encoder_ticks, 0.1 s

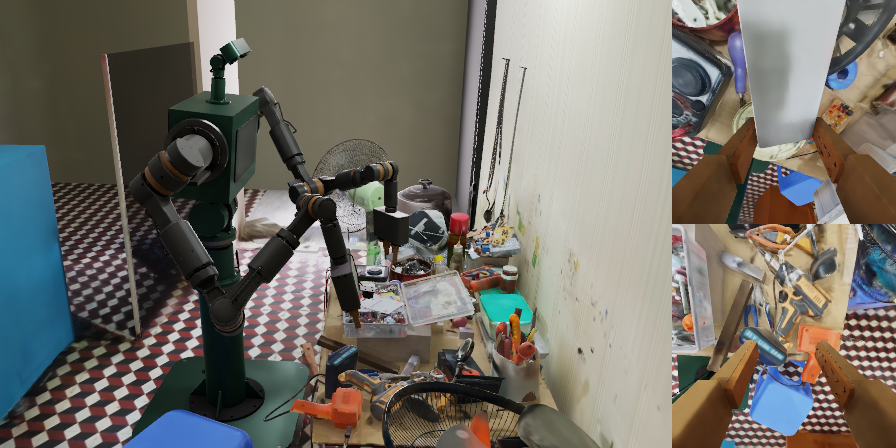R joints 137 -65 59 108 39 -114 -146, 436 -438 217, 26 3 -97, 12 -99 0, 39. L joints -128 -115 129 -72 -5 108 -82, 505 94 149, 3 -7 -100, 58 -81 7, 35. Camera 525 -1776 939, -10 93 -34, 99 10 0
3607,1306,2714,3281,2494,746,386,39,593,738,3513,1230,1993,3274,1111,35

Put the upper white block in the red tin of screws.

3607,1306,2714,3281,2494,746,386,39,585,801,3464,1216,1983,3252,1134,24
